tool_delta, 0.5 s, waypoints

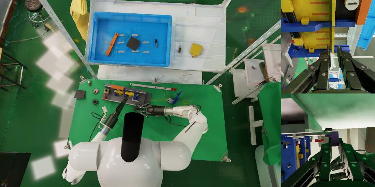R -24 1297 277, -92 38 13, -16 -5 -99, 12. L -101 1203 334, 51 0 86, 0 -100 0, 13. Camera 1347, 1 95 30, 100 -1 0

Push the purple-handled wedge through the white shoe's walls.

R500477500501500500488 L499500500499500500501
